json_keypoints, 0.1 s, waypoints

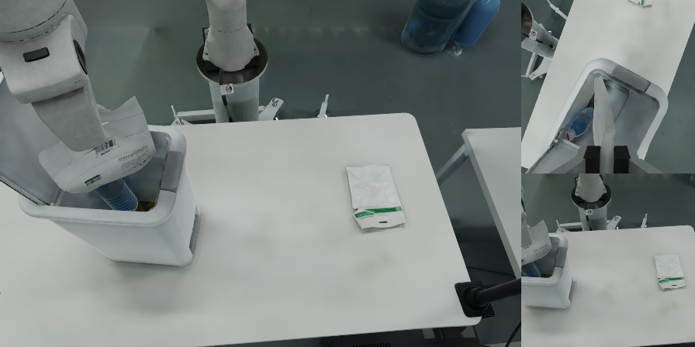R 583 -219 488, -1 0 -100, 96 27 -1, 9. Camera 915 -42 859, -47 8 -88, 15 99 1
{"arm": {"points": [584.9, -219.6, 608.1, 569.6, -223.3, 488.3, 597.2, -215.5, 487.9]}}

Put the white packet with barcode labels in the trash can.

{"arm": {"points": [583.8, -218.3, 583.5, 573.5, -220.3, 463.6, 592.8, -214.8, 463.5]}}
